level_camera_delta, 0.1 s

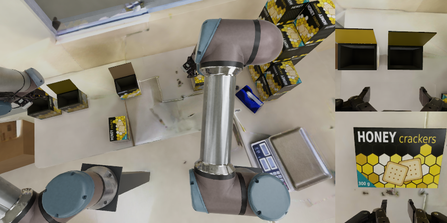R 96 1054 583, -23 97 -5, 18 0 -98, 40. L -716 897 349, 7 100 6, 97 -8 24, 88. Camera 1192, -3 95 30, 100 3 0

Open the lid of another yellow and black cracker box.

R500512501500500500500 L500500500500500500499
